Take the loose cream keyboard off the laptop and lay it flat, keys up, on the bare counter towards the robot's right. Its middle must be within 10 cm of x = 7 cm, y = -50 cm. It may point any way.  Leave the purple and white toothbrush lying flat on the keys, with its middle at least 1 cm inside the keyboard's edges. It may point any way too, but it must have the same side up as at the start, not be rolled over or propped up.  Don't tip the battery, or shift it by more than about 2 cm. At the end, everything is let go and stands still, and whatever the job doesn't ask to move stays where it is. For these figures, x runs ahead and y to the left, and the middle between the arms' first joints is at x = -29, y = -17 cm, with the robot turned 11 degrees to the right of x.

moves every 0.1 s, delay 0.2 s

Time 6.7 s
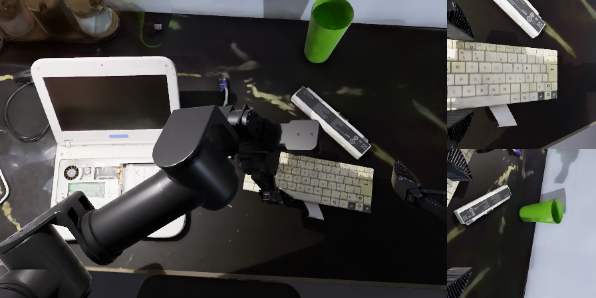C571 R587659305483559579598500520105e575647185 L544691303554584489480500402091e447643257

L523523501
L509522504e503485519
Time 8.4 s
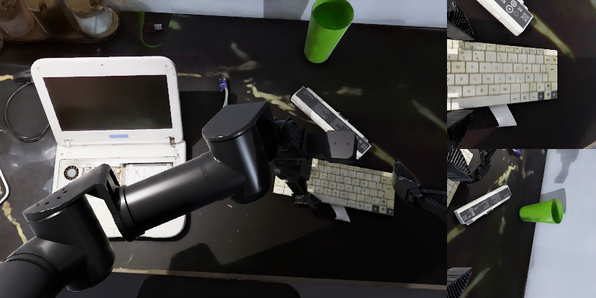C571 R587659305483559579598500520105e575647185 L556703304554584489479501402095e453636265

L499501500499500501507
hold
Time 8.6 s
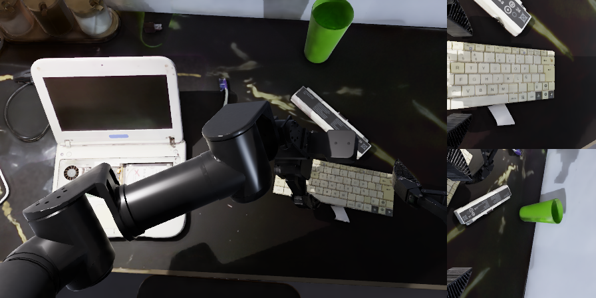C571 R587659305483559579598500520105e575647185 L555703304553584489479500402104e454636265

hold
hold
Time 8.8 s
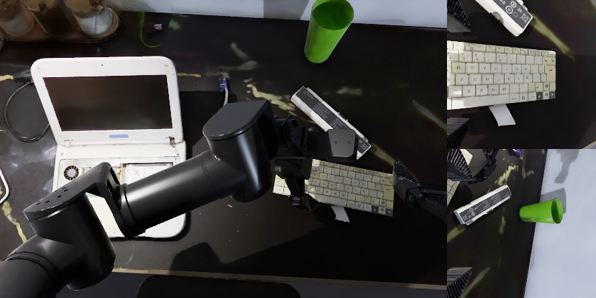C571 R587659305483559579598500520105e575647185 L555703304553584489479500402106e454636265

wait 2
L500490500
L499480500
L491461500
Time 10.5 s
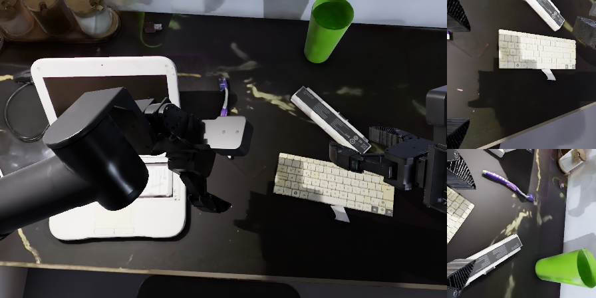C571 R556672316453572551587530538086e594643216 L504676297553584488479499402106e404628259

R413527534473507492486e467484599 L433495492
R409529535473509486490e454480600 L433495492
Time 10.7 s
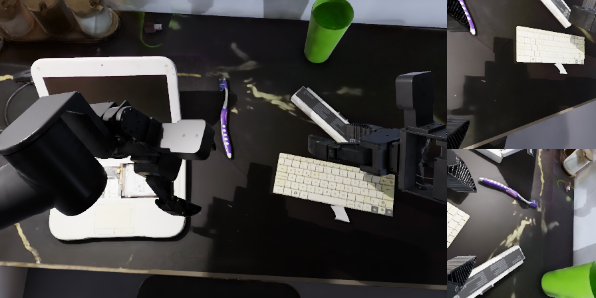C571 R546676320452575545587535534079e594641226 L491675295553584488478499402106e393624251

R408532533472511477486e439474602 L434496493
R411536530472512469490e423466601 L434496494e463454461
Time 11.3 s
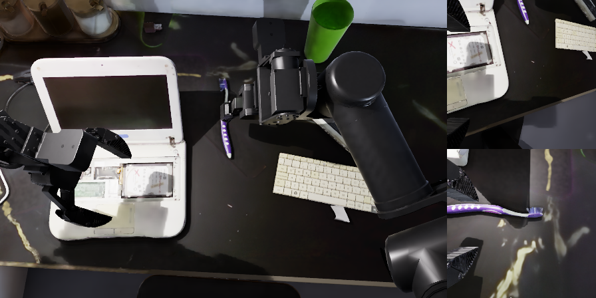C571 R506690335490598517599509507057e565629265 L455672291554583488478500402106e371599232

R496503505498501495494 L488500499
R497500502e499494505 L494500501
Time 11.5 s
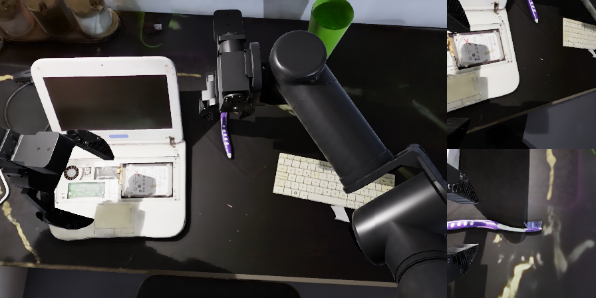C571 R504692337498599514600501505050e557624271 L450672290554584488479500402106e369593230

Re504497502
R502500501
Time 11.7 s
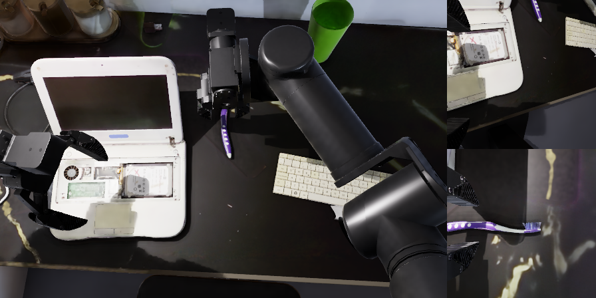C571 R503691337499599513600500505048e556622272 L449672290553584488479499402106e369591230

hold
hold
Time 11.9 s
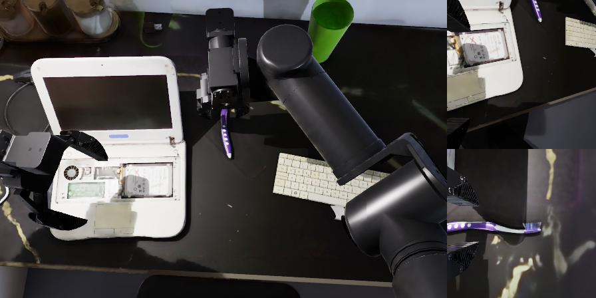C571 R503692337500599513600500505048e556622273 L449672290553584488479499402106e369591230

R501508497501500500490
R502514494501500500490
R502515492499500500492
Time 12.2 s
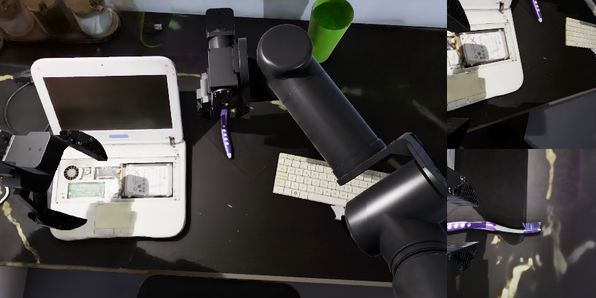C571 R503693337500599515600500505044e556623272 L449672290553584488479499402106e369591230

R501513495e509496502
R500512499e509493505
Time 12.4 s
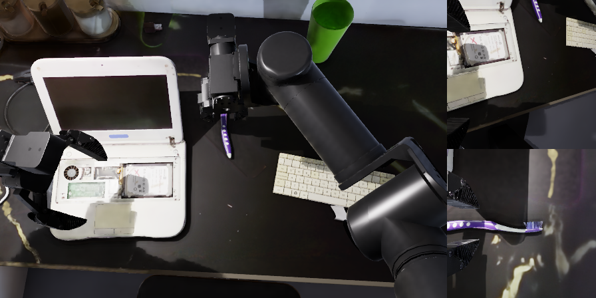C571 R503695336499599514600500505039e557624272 L449672290553584488479499402106e369591230

R505511501
R502508500
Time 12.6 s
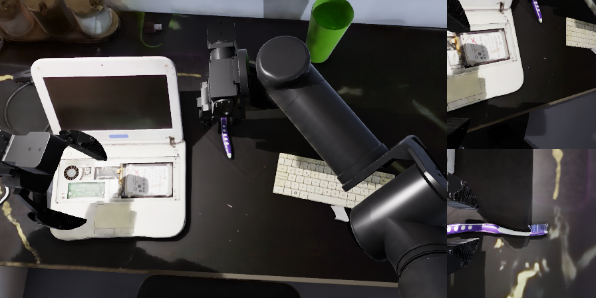C571 R503698336499599514600500505039e558623272 L449672290553584488479499402106e369591230

R502507500
R501507500e506493504
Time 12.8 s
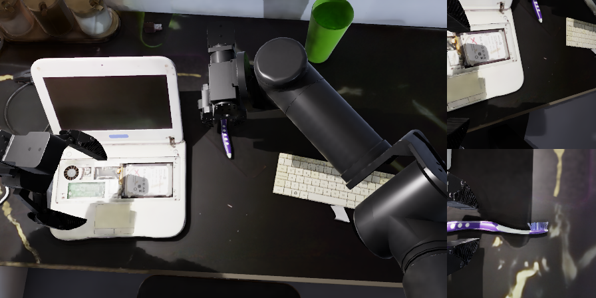C571 R503699336499599514600500505039e559622272 L449672290553584488479499402106e369591230

R500507499e507492505
R504507501
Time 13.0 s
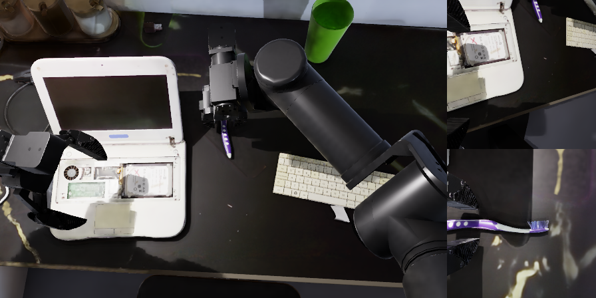C571 R503700335498599513600501505039e560621273 L449672290553584488479499402106e369591230

R502505500
R501503500500500500461
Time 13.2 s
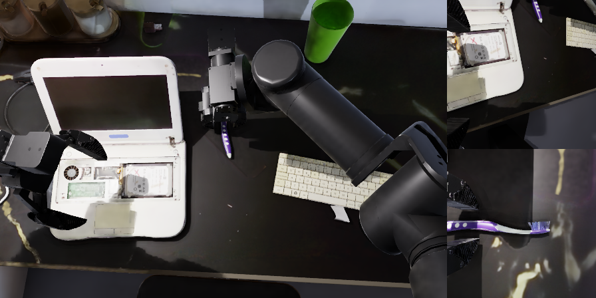C571 R503701335499599514600500505039e560620274 L449672290553584488479499402106e369591230

R500501500500500500461
R500501500500500500471
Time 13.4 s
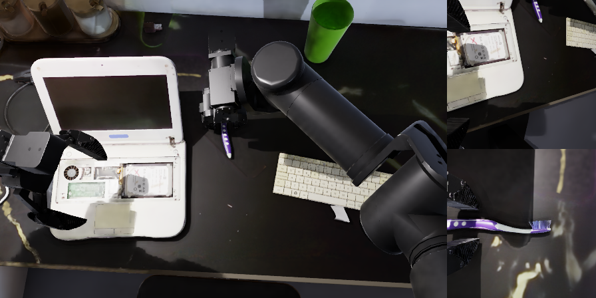C571 R503702335499599514600500505029e560620274 L449672290553584488479499402106e369591230

R500501500500500500489
R500501500500500500489
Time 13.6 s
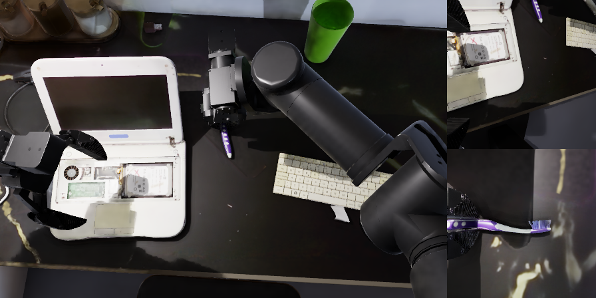C571 R503702336499599514600500505012e560620274 L449672290553584488479499402106e369591230

R501500500500500500489
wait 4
R502491499
R504482498
R517478490500491500490
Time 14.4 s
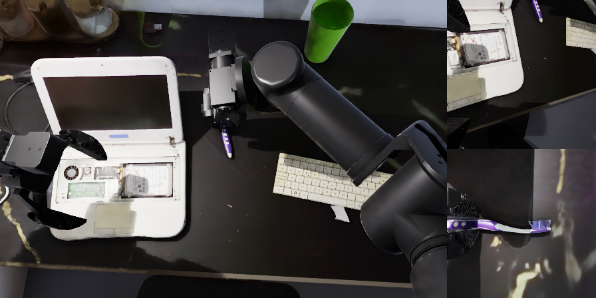C571 R504701335500599513600500505012e561620274 L449672290553584488479499402106e369591230

R531479482500482501490
R544486478501477500490e552486496
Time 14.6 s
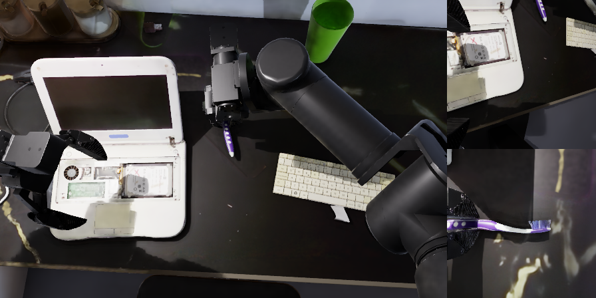C571 R506696333498599513599500510012e566620273 L449672290553584488479499402106e369591230

R545492477501474500490e550482495
R548496476501472499490
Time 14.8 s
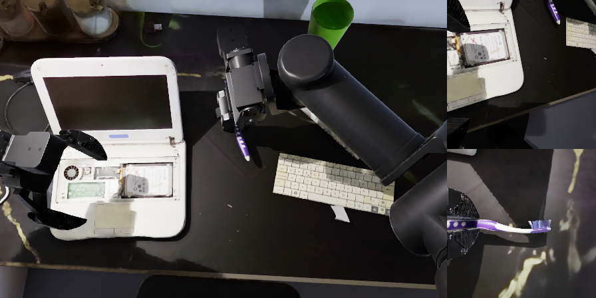C571 R517693327495599512595501531012e577617272 L449672290553584488479499402106e369591230

R547496476501473499490
R546496475501473499490
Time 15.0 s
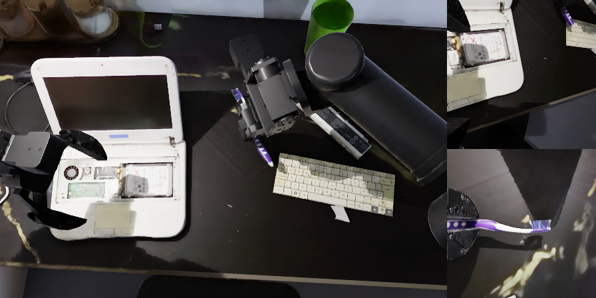C571 R524693323493599512589501545012e584615271 L449672290553584488479499402106e369591230

R544496475500473500490
R544496474500473500490e546473480
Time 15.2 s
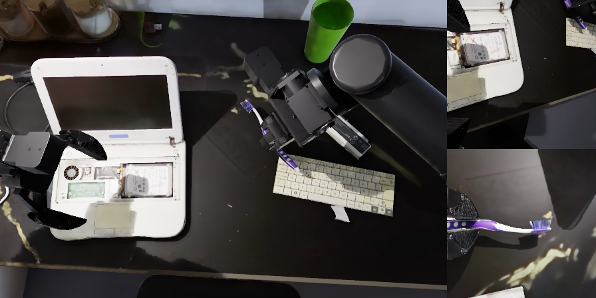C571 R534693319492599511579499562012e591613268 L449672290553584488479499402106e369591230

R545495473500473501490e553456477
R548496472501471499490e552451473
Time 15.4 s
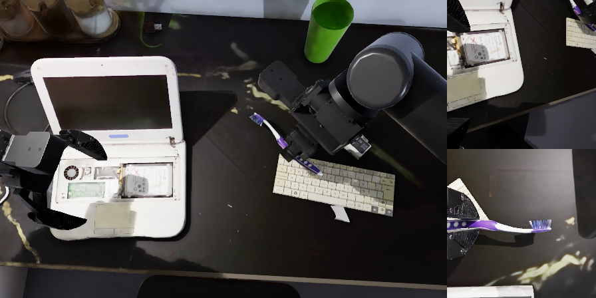C571 R541693314489599509568501573012e599609264 L449672290553584488479499402106e369591230

R550499468500470499490e547454467
R544504468499478499490e537468466
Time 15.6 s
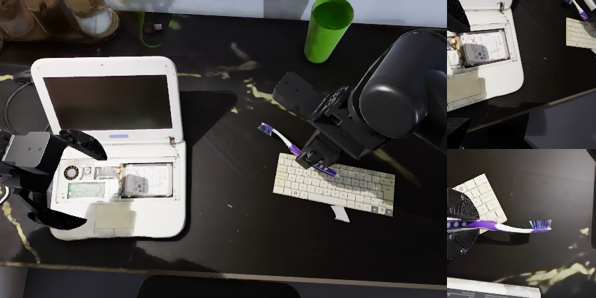C571 R552692310487599508550500587012e610600258 L449672290553584488479499402106e369591230

R539508472499489499490
R523514483499496500490
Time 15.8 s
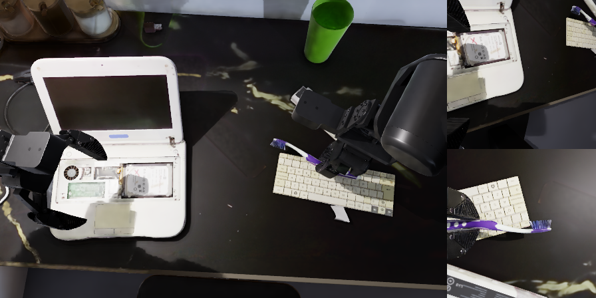C571 R561693304487599506538500593012e617594251 L449672290553584488479499402106e369591230

R516518490
R506516495
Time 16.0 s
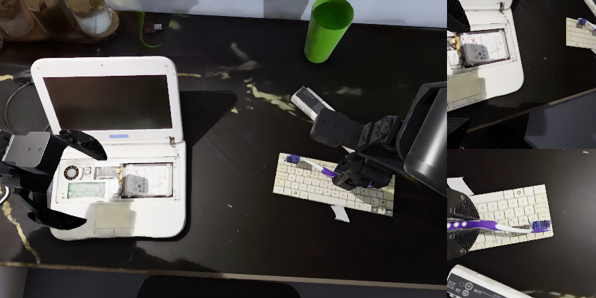C571 R565695301487599505536500593012e619593249 L449672290553584488479499402106e369591230

R504513496
R500506500
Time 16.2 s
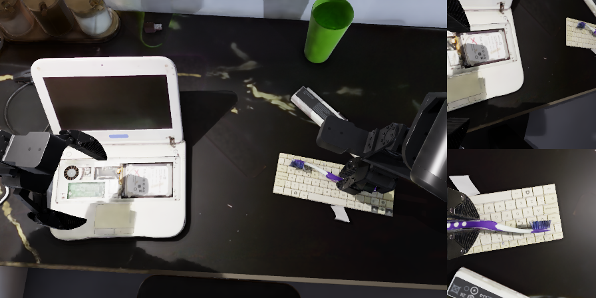C571 R567699300487599505536501593012e620594247 L449672290553584488479499402106e369591230

R499502500
R498500501
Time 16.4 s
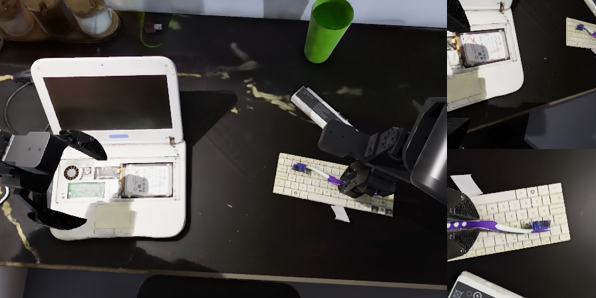C571 R567700300487599504536501593012e620594247 L449672290553584488479499402106e369591230

R498500501
R498500501
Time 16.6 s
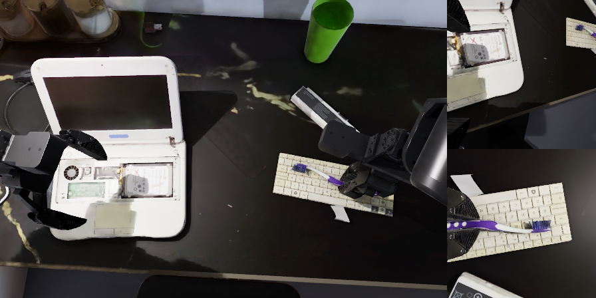C571 R567700300487599504536501593012e620594247 L449672290553584488479499402106e369591230

R498500501
hold
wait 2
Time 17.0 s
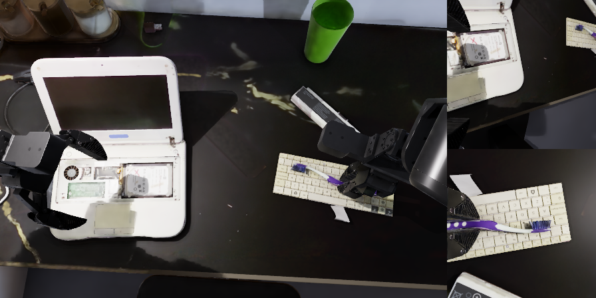C571 R567700300487599504536501593012e620594247 L449672290553584488479499402106e369591230

R500499501501500500520
R500499501501500500520
R500491500500500500528
R501483500500500499518
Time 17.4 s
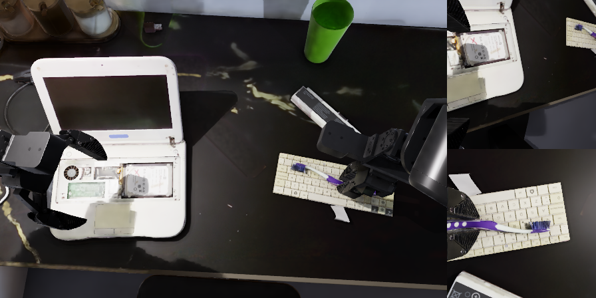C571 R566700300487599505536500593027e620594247 L449672290553584488479499402106e369591230

R505464500500500500532
R508450498500500500525
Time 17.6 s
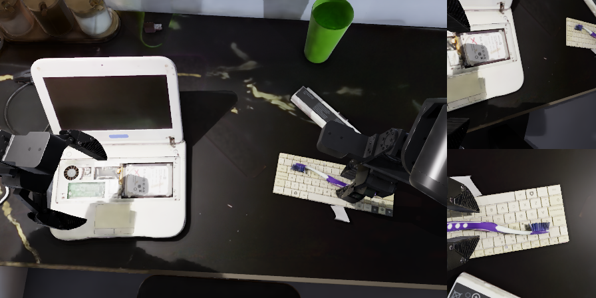C571 R566697300487599505536500593038e620593246 L449672290553584488479499402106e369591230

R515450500502500500528
R516458498502500500517
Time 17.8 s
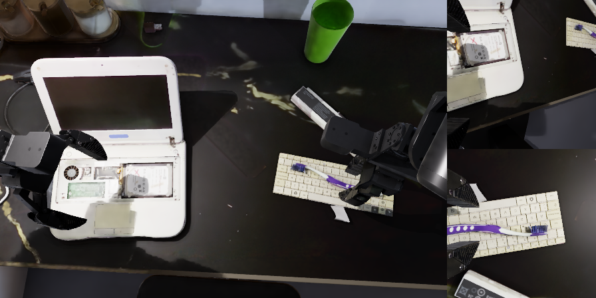C571 R568688298487599503536501593056e622589244 L449672290553584488479499402106e369591230

R515472497501501500510
R510482498
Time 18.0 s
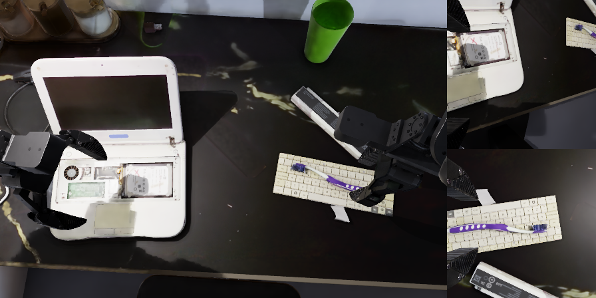C571 R571680298487599504535501594069e624586241 L449672290553584488479499402106e369591230

R505492499
R502498499
